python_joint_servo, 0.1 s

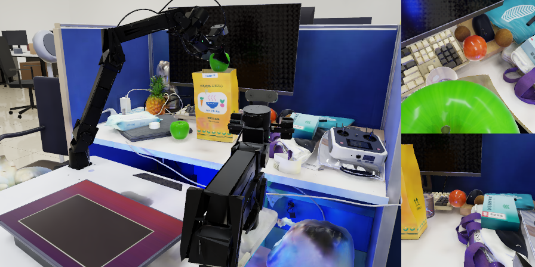R joints 13 3 2 7 -4 1, 234 -229 185, 95 29 11, 29 -96 -1, 88. L joints -27 115 132 -53 -1 0, 500 72 312, 72 -33 -61, -41 -91 1, 77. Camera -593 -567 412, 80 53 -30, 55 -83 0
right.servo_j([0.231, 0.044, 0.042, 0.116, -0.063, 0.011])
right.gripper.move(0.088)
left.servo_j([-0.468, 2.008, 2.298, -0.933, -0.024, -0.001])
left.gripper.move(0.077)

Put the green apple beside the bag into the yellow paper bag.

left.servo_j([-0.464, 2.013, 2.284, -0.909, -0.022, 0.004])
left.gripper.move(0.036)
